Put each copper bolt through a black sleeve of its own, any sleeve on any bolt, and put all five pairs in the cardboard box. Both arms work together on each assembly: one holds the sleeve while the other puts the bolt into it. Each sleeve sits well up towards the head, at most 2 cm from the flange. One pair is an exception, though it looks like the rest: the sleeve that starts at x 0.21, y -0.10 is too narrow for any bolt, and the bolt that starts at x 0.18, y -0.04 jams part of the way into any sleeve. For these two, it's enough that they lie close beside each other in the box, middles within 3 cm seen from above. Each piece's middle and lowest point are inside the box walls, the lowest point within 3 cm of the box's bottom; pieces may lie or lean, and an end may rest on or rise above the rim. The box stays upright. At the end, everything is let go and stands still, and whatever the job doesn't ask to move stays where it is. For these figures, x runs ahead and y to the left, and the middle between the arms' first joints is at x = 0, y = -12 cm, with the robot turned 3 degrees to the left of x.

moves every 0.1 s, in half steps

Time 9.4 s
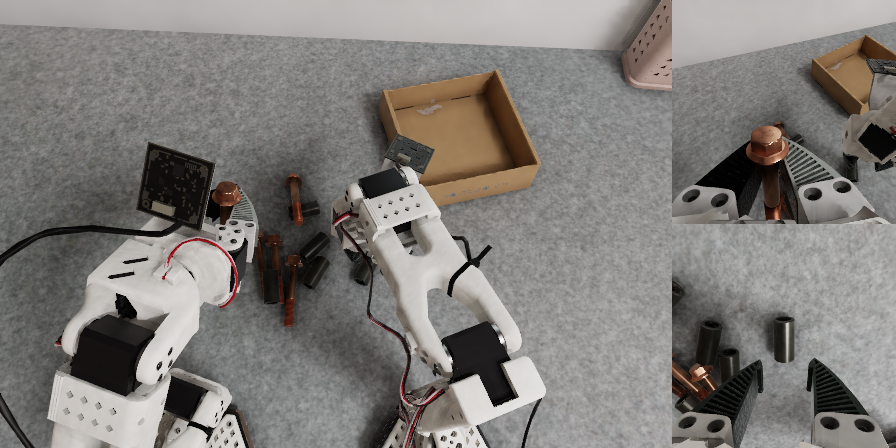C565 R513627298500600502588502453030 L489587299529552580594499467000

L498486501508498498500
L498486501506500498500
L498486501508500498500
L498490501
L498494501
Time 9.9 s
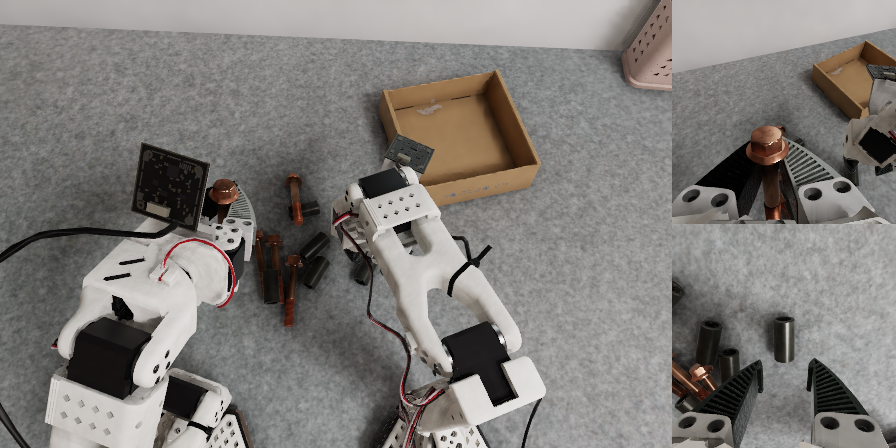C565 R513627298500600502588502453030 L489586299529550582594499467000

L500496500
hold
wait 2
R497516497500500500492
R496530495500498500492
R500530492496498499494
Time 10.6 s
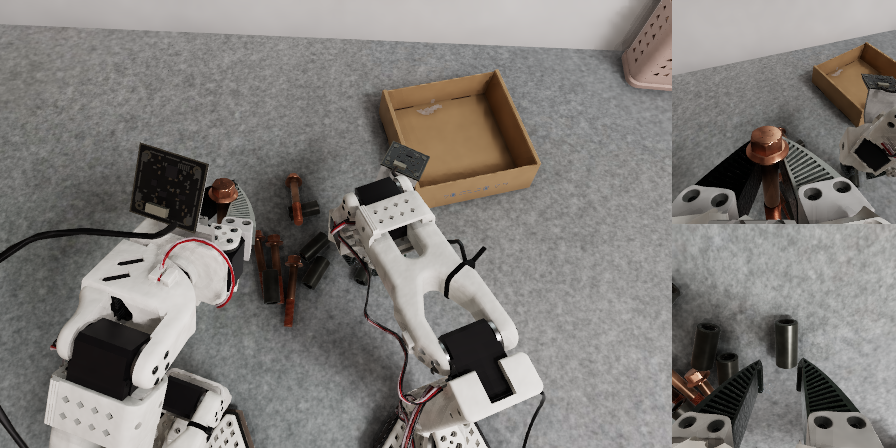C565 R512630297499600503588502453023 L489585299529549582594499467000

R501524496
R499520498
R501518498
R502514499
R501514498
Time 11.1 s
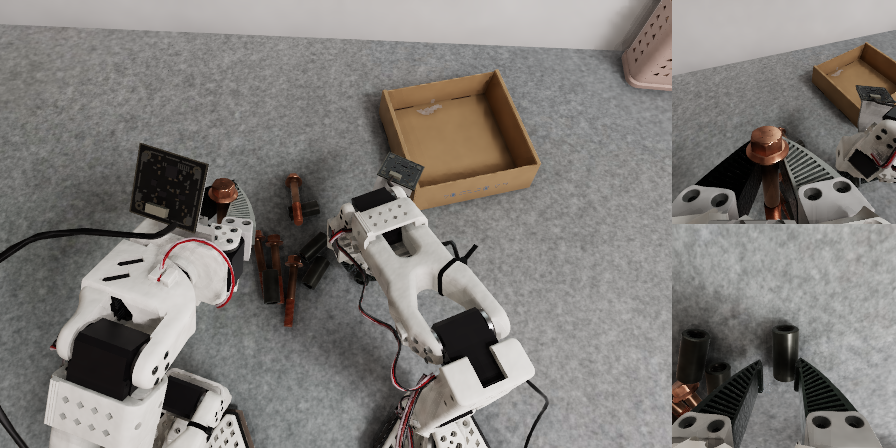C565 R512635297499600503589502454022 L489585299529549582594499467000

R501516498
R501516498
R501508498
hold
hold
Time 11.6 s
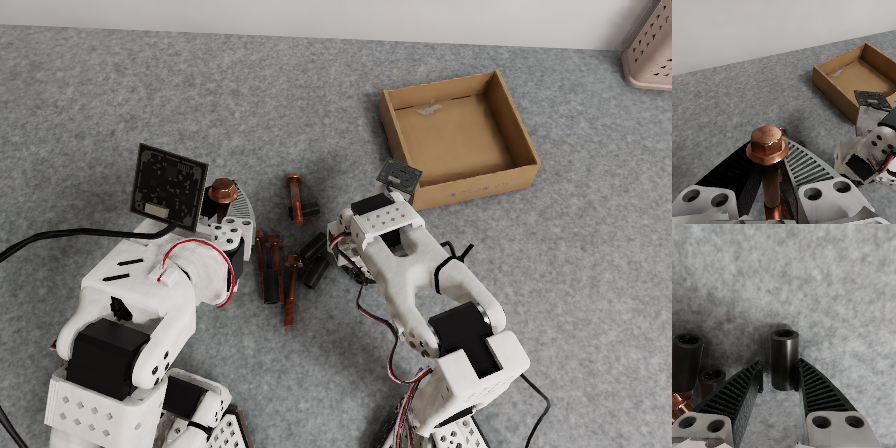C565 R512637297499600503589502454022 L489585299529549582594499467000

hold
R499502498500500500478
R500500500500500500478
R502500499500500500483
R500500500500500500483
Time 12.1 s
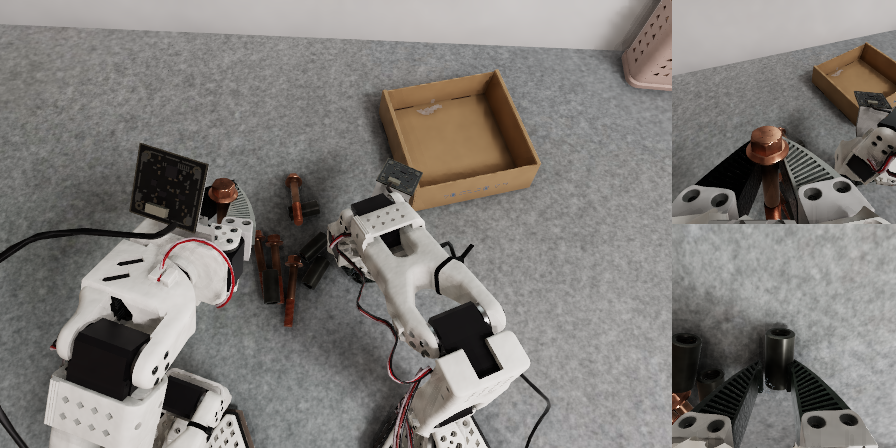C565 R512637297500600502588501453017 L489585299529549582594499467000

R501500502500500500483
R499470502502500501490
R498440507505500503490
R498454507507500502490
R497472505509494504490 L524486512498508494500
R497476497512488505490 L549472526499514488500
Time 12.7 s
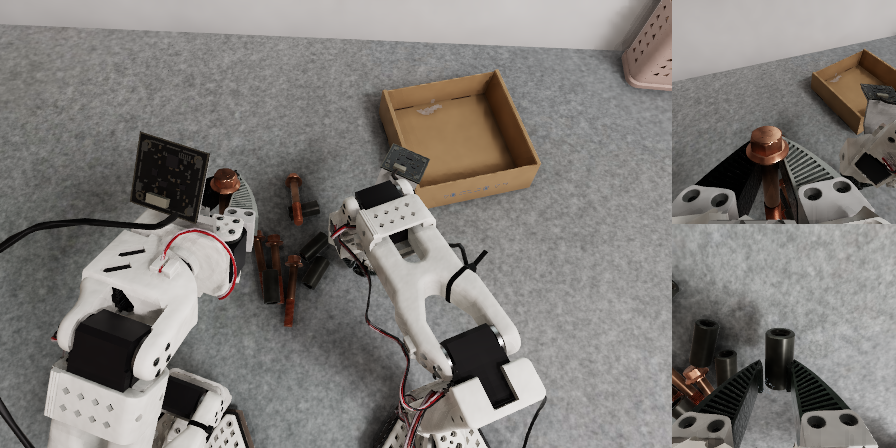C565 R512628297498600506589504455017 L491583301531548582594498465000

R497474497516486506490 L556470530500514485500
R495480497516484506490 L554468529501512483500
R492482502521484507490 L554466530501510483500
R493484504521486507490 L551466527502510485500
R495482504522484506490 L550488515499512488500
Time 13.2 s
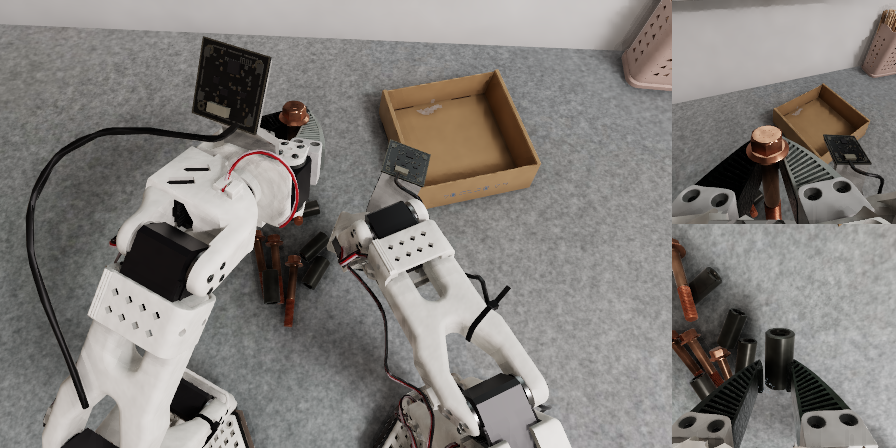C565 R511623297491597522593516467017 L504575309545541579589487456000

R492478502527480507490 L550508507495512489500
R492476500529480506490 L530510502494508493500
R492476500529480506490 L510508499
R492474502529480506490 L504504499
R490476503529482506490 L504504499
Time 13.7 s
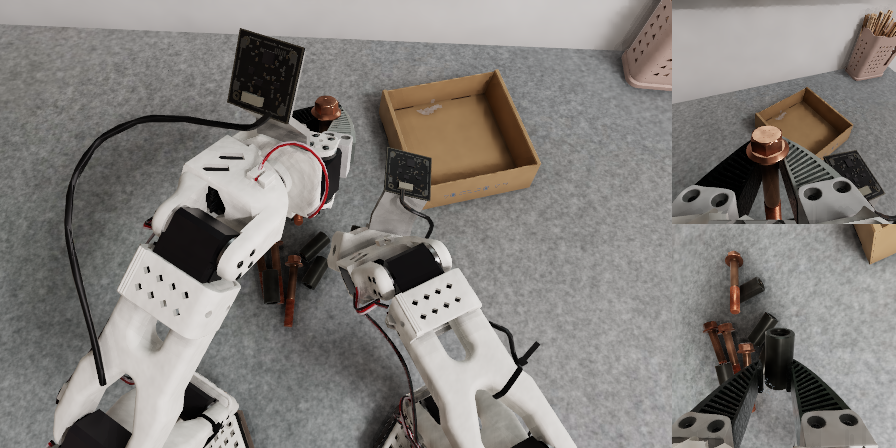C565 R509617297480588543595527488017 L509576310550540577587483453000

R490476501531482506490 L503502497
R492476500530482504490 L503504497
R492474500530482504490 L504504499
R492474500530482504490 L502504499
R492474500532482503490
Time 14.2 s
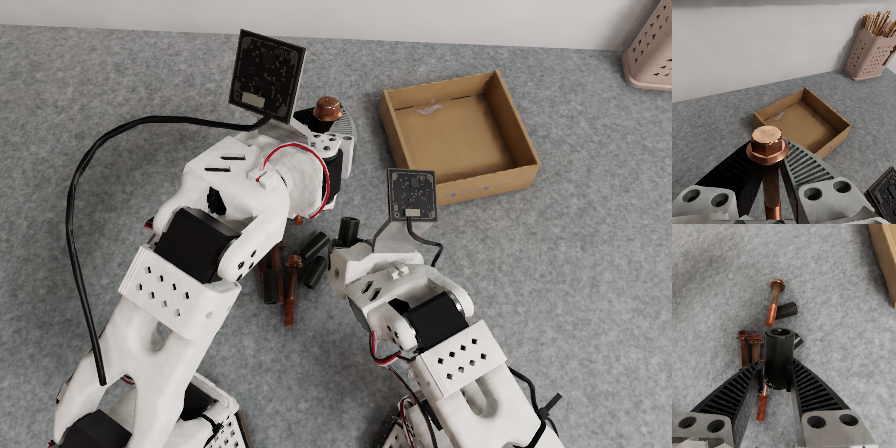C565 R507612297470575559594532508017 L509576310550540577586483453000

R492474500532484503490
R492474500533486505490
R492474500533486505490
R492474500532486503490
R491474498532486503490
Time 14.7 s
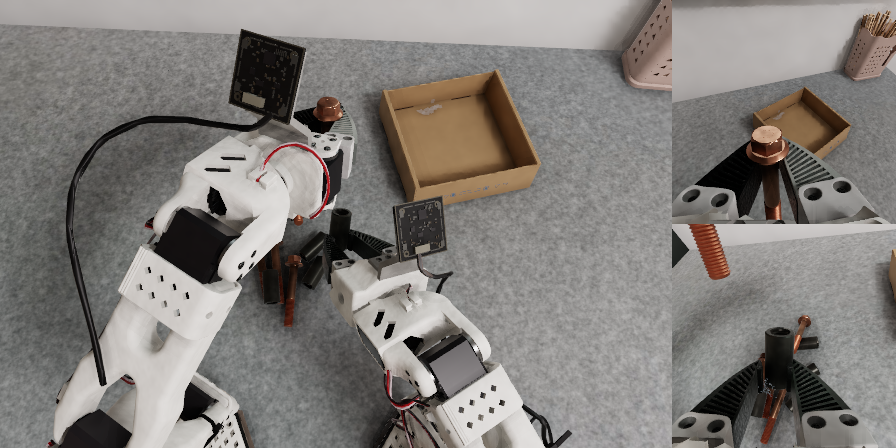C565 R505605296457552574590530531017 L509576310550540576586483453000

R493476498530488502490
R494480500525490501490
R494482500523492502490
R496482499521494502490
R496482499521494502490
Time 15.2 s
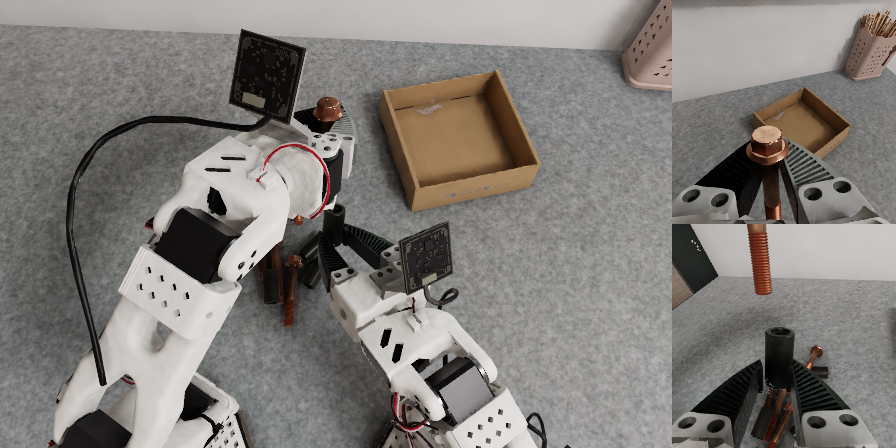C565 R503601296451536579587525542017 L509576310550540576586483453000

R496482499521494500490
R496488499515496500490
R498492501508498500490
R500494500
R500496500
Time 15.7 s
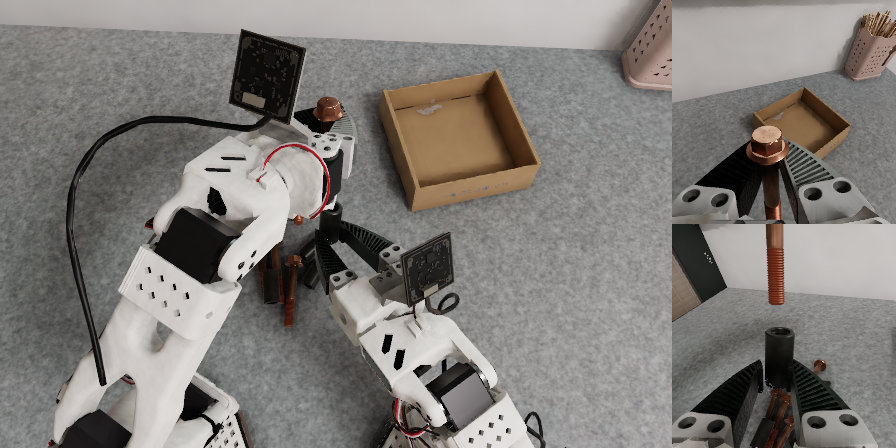C565 R503599296449529581586522546017 L509576310550540576586483453000

R500496500
hold
hold
hold
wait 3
L503504495501502502500
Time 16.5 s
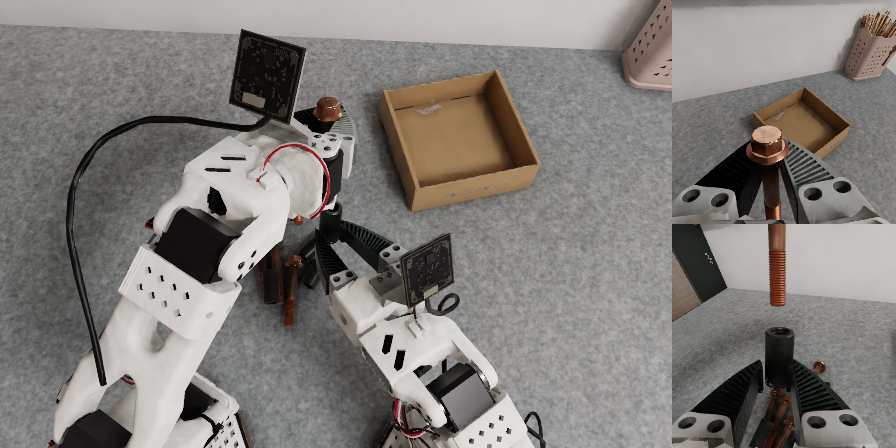C565 R503599296449528581586521547017 L509576310550540576586483453000

L506506490499506504500
L507506488499506504500
L507510488497506505500
L504508491497506505500
L501506496
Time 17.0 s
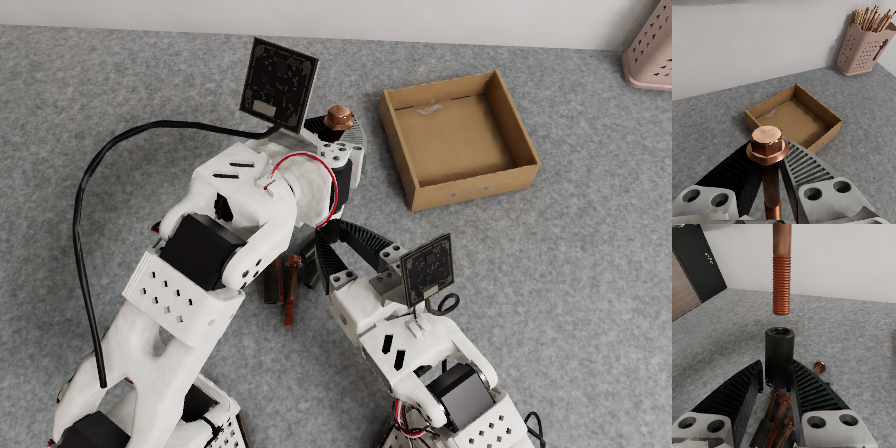C565 R503599296449528581586521547017 L511576308553541574584483449000

L499504496
L499504498
L499504498
L498504499
hold
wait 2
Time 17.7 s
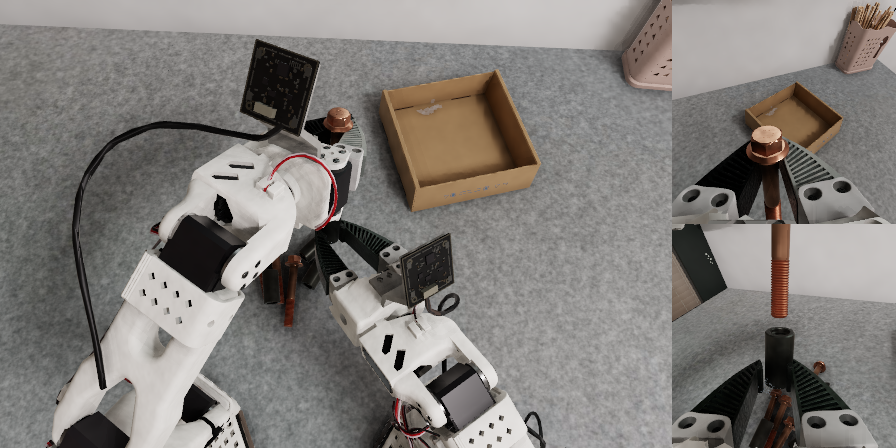C565 R503599296449528581586521547017 L511577308553542574584483449000

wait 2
L502504499
L502508501
L502506501
hold
L501494502
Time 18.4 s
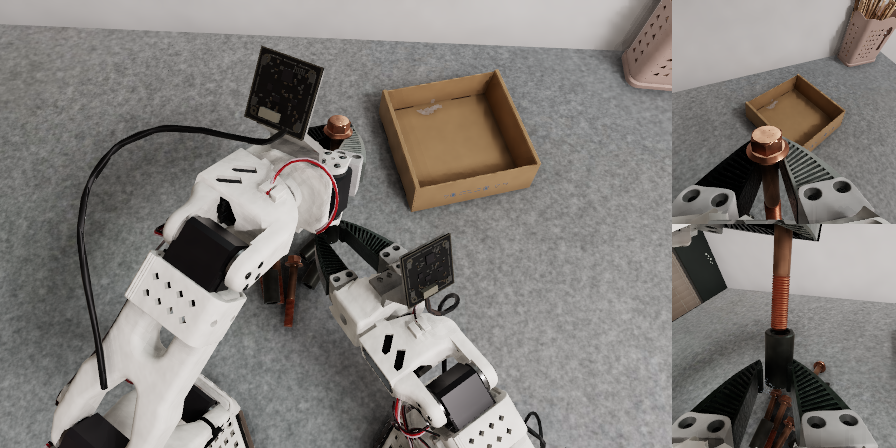C565 R503599296449528581586521547017 L511579308552544573585484449000

L501494502
L501496502
L502496499
hold
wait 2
L501504496
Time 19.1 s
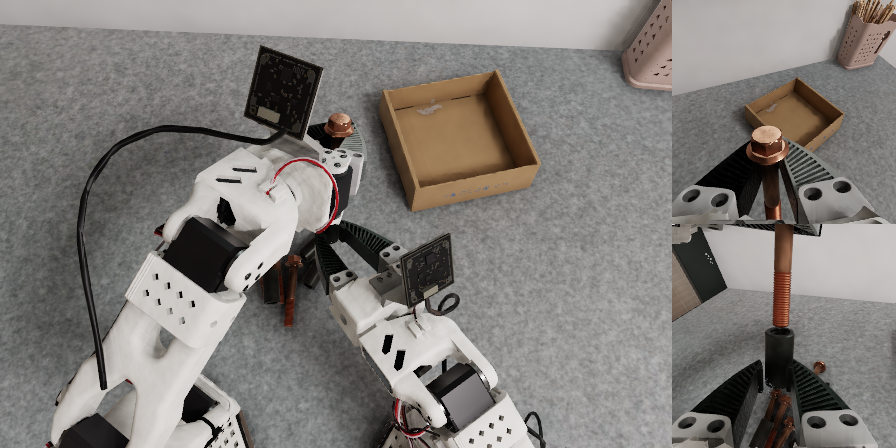C565 R503599296449528581586521547017 L511578308553543573584483449000

L500510494502502499500
L499510496
L499510496
L498508494
L500510494
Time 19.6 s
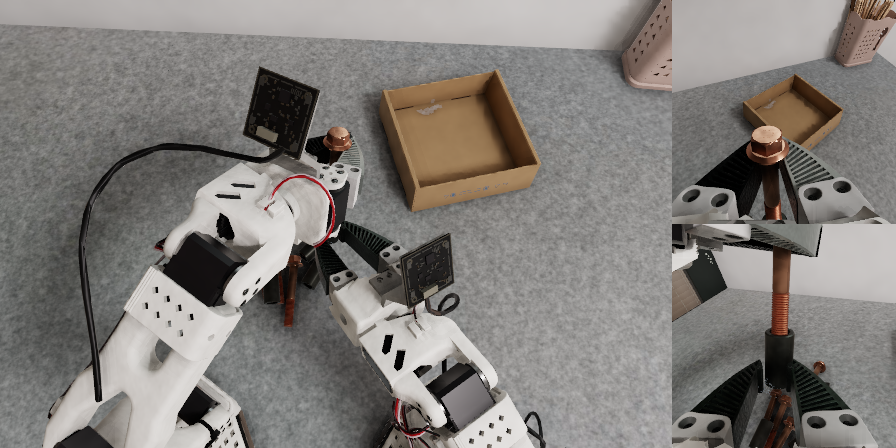C565 R503599296449528581586521547017 L511581306554542573584484448000

L501510496499500498500
L499506498
hold
hold
hold
L499508496
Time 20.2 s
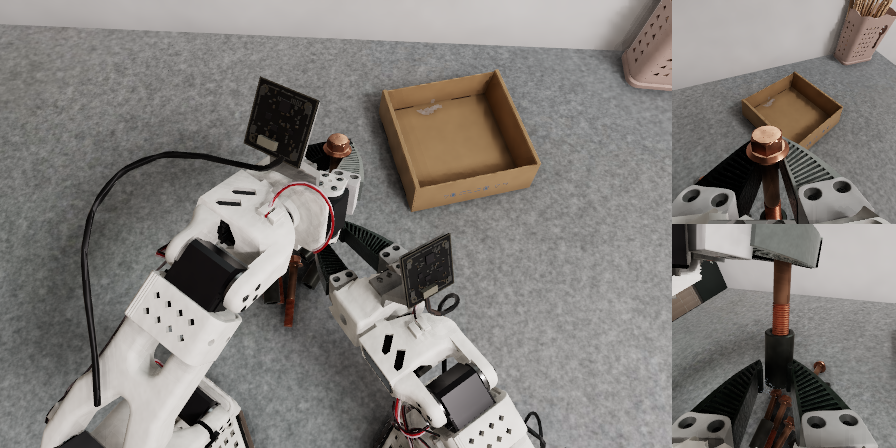C565 R503599296449528581586521547017 L511582306554542573583483447000

L500518492500502500500
L500524492
L500522492
L499512496
L499510496
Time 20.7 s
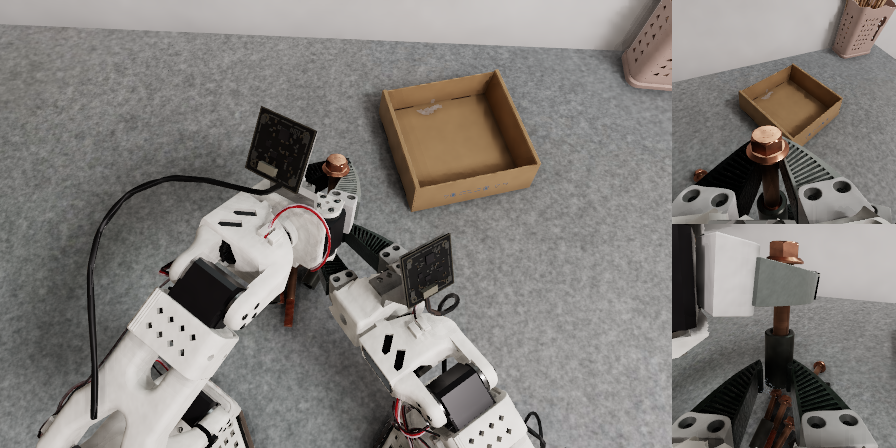C565 R503599296449528581586521547017 L511586304555542572583483446000

L498512494500502500500
L500514494
L500512494
L498512494
L498516494
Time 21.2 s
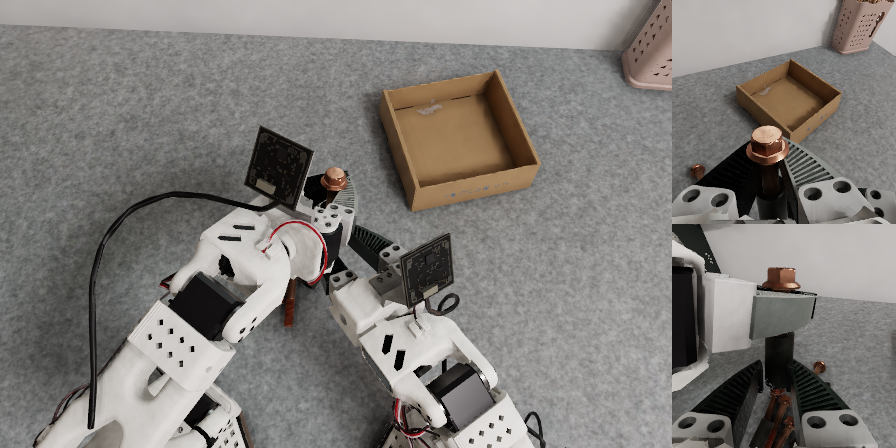C565 R503599296449528581586521547017 L511589303556541572582483445000

L501510496
L501504498
hold
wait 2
L500502500500500500526
L502502499498500501526
